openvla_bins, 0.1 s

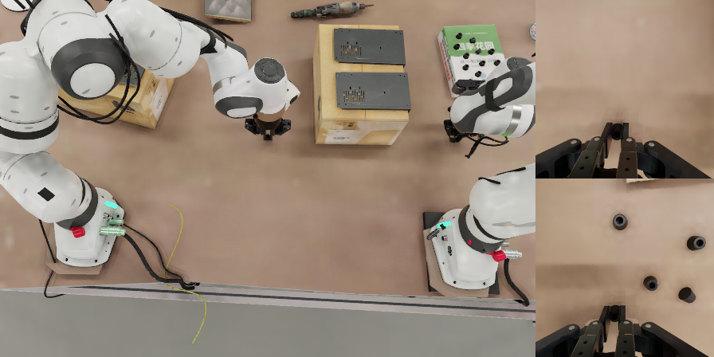R 571 -124 1297, -2 37 93, 100 2 1, 15. L 1 -130 1294, 0 33 94, 100 3 -1, 16. Camera 1205, 1 -33 -94

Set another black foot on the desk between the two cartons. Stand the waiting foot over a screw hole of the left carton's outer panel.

122 122 114 128 128 128 1 120 122 120 128 128 128 0
